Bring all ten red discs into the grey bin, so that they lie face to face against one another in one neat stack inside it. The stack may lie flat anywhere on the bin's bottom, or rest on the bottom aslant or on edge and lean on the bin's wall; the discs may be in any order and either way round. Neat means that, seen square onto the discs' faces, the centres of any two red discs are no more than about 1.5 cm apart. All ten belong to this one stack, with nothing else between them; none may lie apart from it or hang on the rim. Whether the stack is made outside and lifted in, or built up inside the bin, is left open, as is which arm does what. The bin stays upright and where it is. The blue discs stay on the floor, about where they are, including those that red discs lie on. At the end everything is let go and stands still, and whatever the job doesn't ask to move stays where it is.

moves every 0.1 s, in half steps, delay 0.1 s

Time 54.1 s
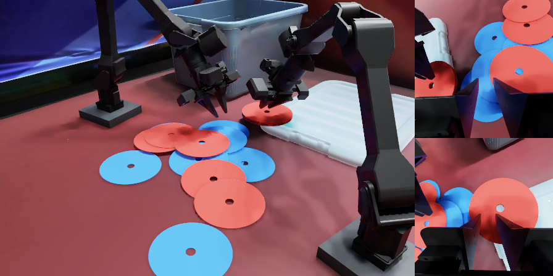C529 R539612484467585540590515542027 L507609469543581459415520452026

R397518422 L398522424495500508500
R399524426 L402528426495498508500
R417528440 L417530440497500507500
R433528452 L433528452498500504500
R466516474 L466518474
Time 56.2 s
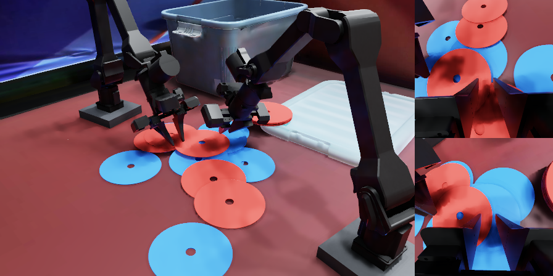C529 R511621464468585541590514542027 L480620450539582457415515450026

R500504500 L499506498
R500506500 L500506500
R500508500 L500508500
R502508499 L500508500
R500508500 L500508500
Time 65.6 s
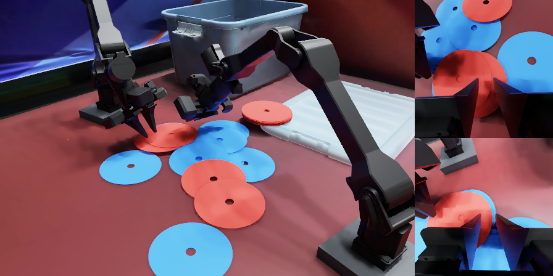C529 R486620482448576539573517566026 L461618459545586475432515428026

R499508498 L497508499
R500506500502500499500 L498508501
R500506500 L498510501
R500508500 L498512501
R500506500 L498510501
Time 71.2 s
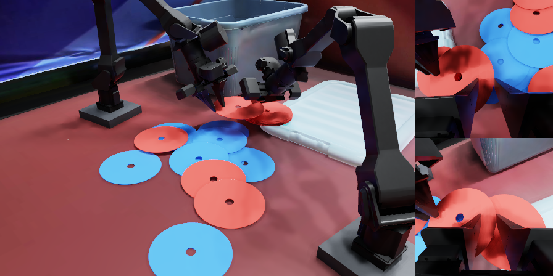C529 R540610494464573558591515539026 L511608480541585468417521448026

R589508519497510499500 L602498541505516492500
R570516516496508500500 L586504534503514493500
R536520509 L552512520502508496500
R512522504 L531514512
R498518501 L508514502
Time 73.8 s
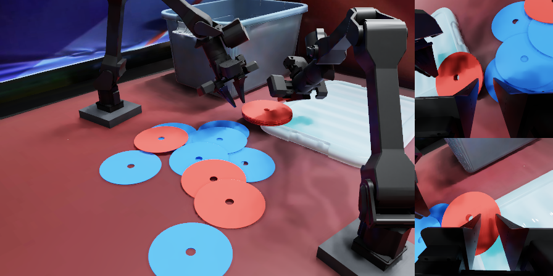C529 R555611497466574558593516533026 L521607484541585467413526458026

R381498462502492499500 L384506458502500508500
R371496457503492498500 L373506453502498508500
R365496455504492500500 L369508450502498508500
R364500454503492501500 L367510450502498508500
R365502455503492501500 L367510450502498508500
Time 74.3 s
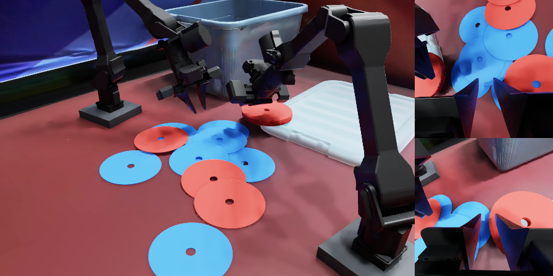C529 R523610487463573558590514540026 L491608472536588470412522459026

R368514456502492499500 L370522452503498510500
R369526458502492499500 L374532455504498507500
R384534463502494499500 L386542459502498508500
R395534465503494501500 L398542463501498506500
R424530476 L426536475502498503500
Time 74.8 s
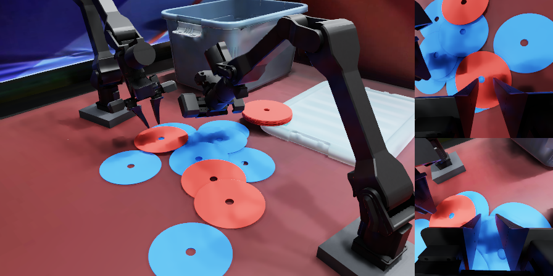C529 R492615476460572556587512547026 L460614462531591474411518458026

R446528484500496500500 L445530479502500503500
R474516492 L476518491
R491506496 L491508496
hold
hold
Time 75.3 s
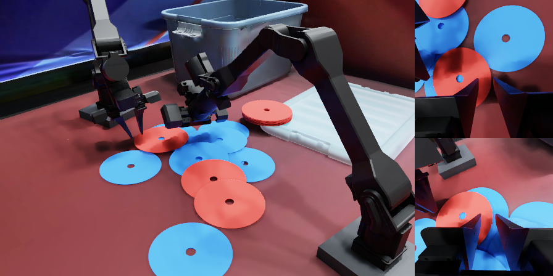C529 R482620473458572555586512549026 L451619458530592475411517458026

hold
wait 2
R500502500 L501504502
R500504500 L498508501
R500508500 L498510501
R500508500 L500508500
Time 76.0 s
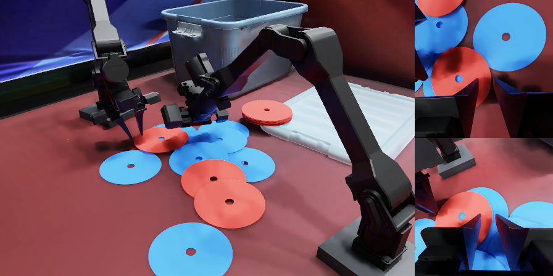C529 R483620473458572556586512549026 L451620459530592475411517458026

R498508501 L500508500
R498504501 L500506500
R498506501 L500508500
R500506500 L500508500
R499506503 L500508500
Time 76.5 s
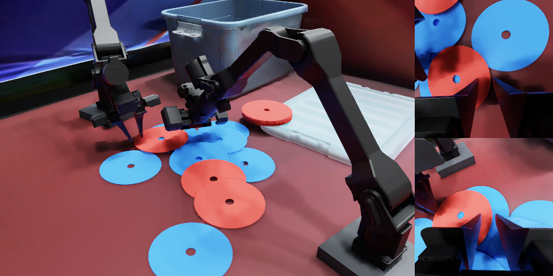C529 R483622473458572556586512549026 L451622458530592475411517458026

R500508500 L500508500
R501506502 L500506500
R500506500 L500506500
R500508500 L501508502
R500508500 L500506500
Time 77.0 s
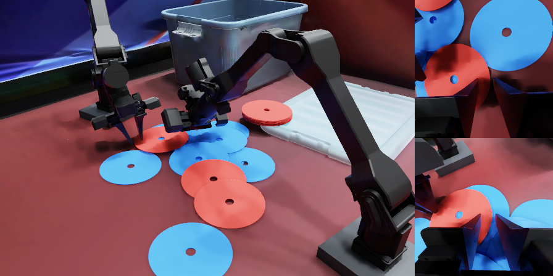C529 R483624473458572556586512549026 L451624459530592475411518458026

R500506500 L500506500
R500508500 L500506500
R498506501 L500506500
R500508500 L500508500
R500508500 L500508500
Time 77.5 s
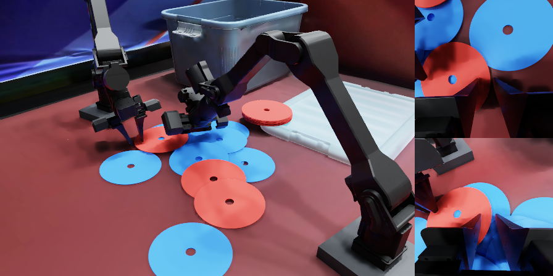C529 R483625473459572556586512549026 L451625459530592475411518458026

R500500500 L500500500
R500500500 L500500500
L500500500
L498498501
L498496501
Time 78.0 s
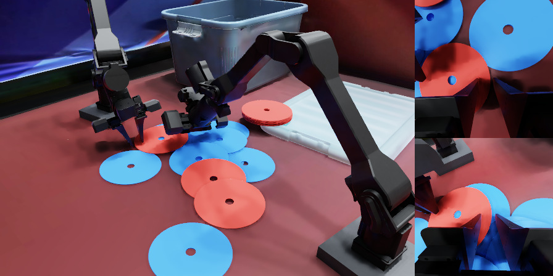C529 R483625474458572556586512549026 L451625459530592475411518458026

hold
hold
hold
hold
R500504500
R497506499 L501500502
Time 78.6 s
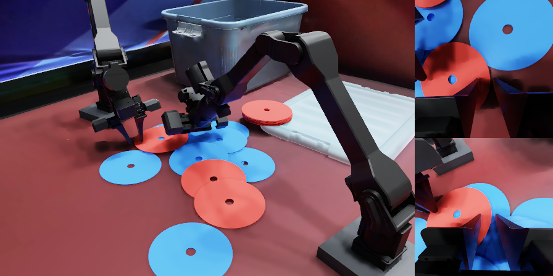C529 R483625474459572556586512549026 L451625459530592475411518458026

R496504498 L504500502
R495502496 L505500501
R492502495 L507500503
R491502494 L508500505
R489502493 L510498505
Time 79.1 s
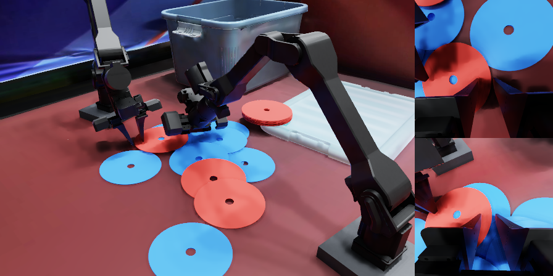C529 R482626474459572556587511549026 L451625459530592475411517458025

R488502491 L513498506
R485498490 L513494506
R488496491 L511492507
R489482493 L510482505
R489470493 L507470503
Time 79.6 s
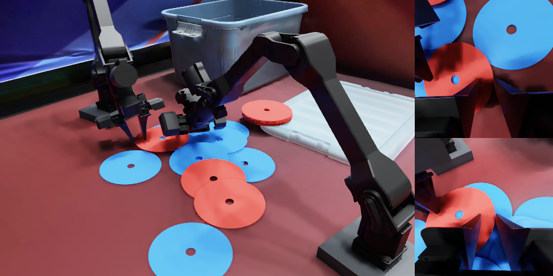C529 R482626473461572557588510547026 L453624460527593474410515459026

R489466493 L505470501
R489466493 L505474501
R489482493 L505486501
R487490494 L505494501
R489494493 L505498501
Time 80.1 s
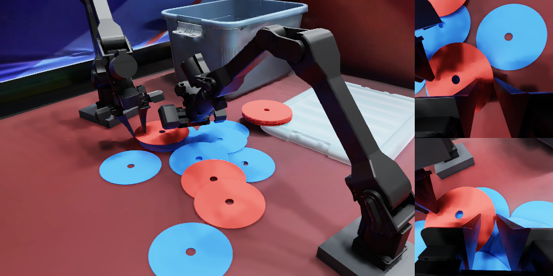C529 R482621473462573557588510547026 L453619460527593474410515459026

R489494493 L505498501
R489496493 L505498501
R489496493 L505498501
R489496493 L505498501
R489496493 L505498501
R489496493 L507498503
R489496493 L505498501
R487496494 L504498502
R487496494 L504498502
R489494493 L505498501
R489494493 L505498501
R489496493 L505500501
R501486497501498502500 L519488507
R513474502 L531476512
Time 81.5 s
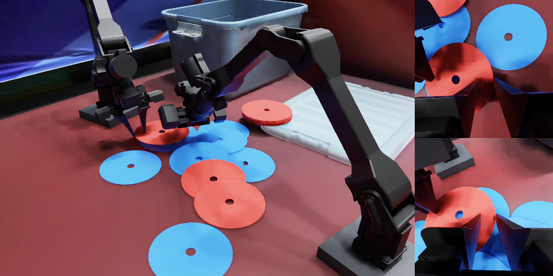C529 R482620473462573557588510546026 L453618460527593474410515459026

R544460511501500502500 L560460522501502497500
R566452516501502502500 L580450531501506497500
R590456525500504504500 L605452542502508499500
R602462529500504504500 L618460548502508499500
R616480533500506504500 L632474551500508500500
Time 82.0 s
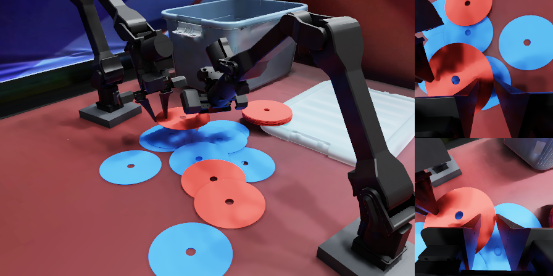C529 R500611479464572559590511542026 L470609466525593472408513462026

R620492535502506503500 L635488554500508500500
R622498536500506504500 L638492554500508500500
R622498536500506504500 L639494556502508499500
R618496536500506504500 L637492553501510497500
R613496537502506503500 L633492553501510497500
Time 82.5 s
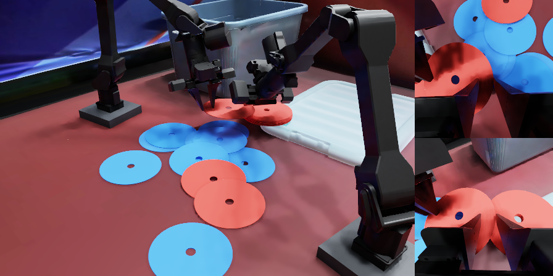C529 R533610488468571563593513534026 L503607478520593469405510469026

R601500532502504503500 L621494549502508499500
R590504529499502503500 L611496545502506499500
R562508521499500503500 L585506535502504499500
R542516515499500503500 L564512529501504497500
R513520506 L534518514
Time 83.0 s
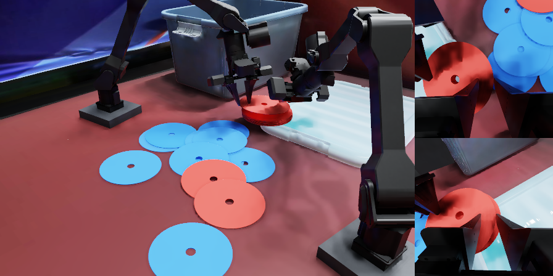C529 R559612496471570565595514528026 L528609488517593467404509475026

R497518502 L517518509
R496514500 L499512503
R502508503 L490506499
R509502506 L485502498
R514500508 L484500496
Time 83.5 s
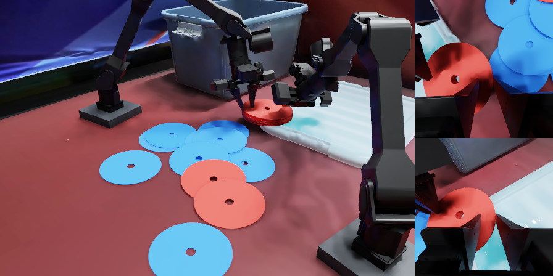C529 R561615497468570564594516529026 L530613489518593468404511476026

R510500505 L487500498
R504500502 L493500500
hold
hold
hold
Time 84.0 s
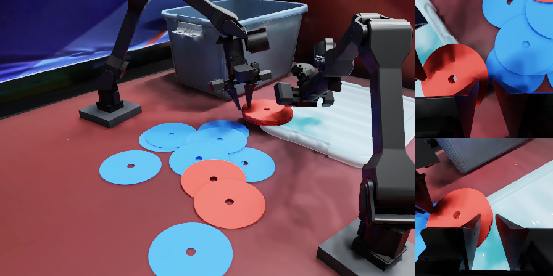C529 R562615497468570564594516530026 L527612489519593468404511476026

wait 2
R500492500 L501492502
R500484500 L501486502
R497476490 L500476488499498498500
R493472481 L494474478
R482482459499496498500 L486480450497494499500
R475490443496494498500 L480490433495492499500
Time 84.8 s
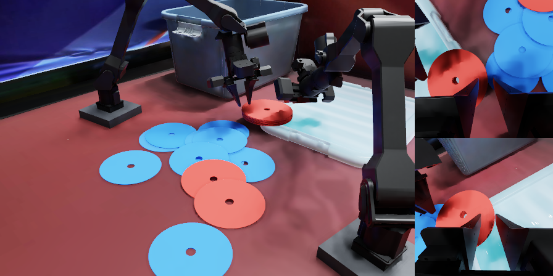C529 R561611495467570564594516531026 L527608486520593468404512474026

R465498419493492497500 L471498405493488497500
R460500403492492495500 L466500390493486497500
R454502390492490495500 L461500374492486495500
R451502385492490495500 L460500368491484496500
R451502380492490495500 L458500364492484495500
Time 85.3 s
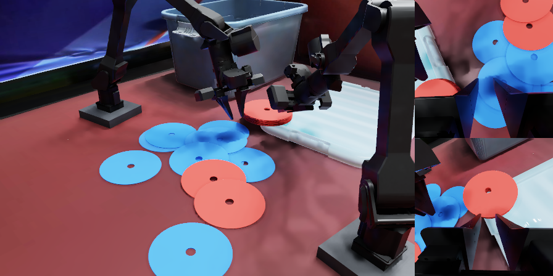C529 R552610472465574557592515537026 L519607460526591466408513463026

R450504376491490494500 L456498358491482494500
R448502375491488494500 L455500356491482494500
R447502373491488494500 L458500357491482494500
R448506375492490495500 L459502359491482494500
R448510379492490495500 L458506362491482494500
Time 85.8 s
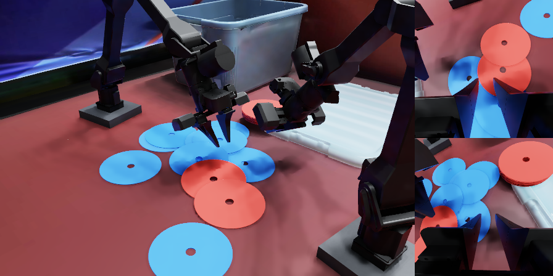C529 R538609441464580548588513545026 L508608424536587466415516449026

R451524385491490494500 L462520368491484494500
R454534390491492494500 L464532375492486495500
R462540406494494494500 L471538394495486496500
R467542419495494496500 L473538409495488496500
R478536445 L481534434497492495500
